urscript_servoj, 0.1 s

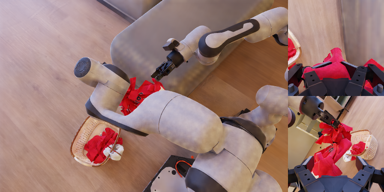R joints 106 -65 -86 -138 11 163 -76, 530 22 449, 16 94 -31, 52 -35 -78, 85. L joints -6 16 5 -101 -23 112 -26, 617 162 414, -6 -34 -94, -17 -92 34, 14. Camera 284 387 1200, 27 -31 -91, -76 -65 0
servoj([1.8506, -1.1386, -1.5016, -2.4140, 0.1932, 2.8435, -1.3305]) # right
rq_move(0) # right
servoj([-0.1034, 0.2822, 0.0927, -1.7686, -0.4029, 1.9618, -0.4517]) # left
rq_move(214) # left

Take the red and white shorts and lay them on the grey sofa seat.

servoj([1.8853, -1.1338, -1.5130, -2.4064, 0.1950, 2.8702, -1.3299]) # right
servoj([-0.1030, 0.2871, 0.0925, -1.7640, -0.4031, 1.9609, -0.4495]) # left
rq_move(255) # left
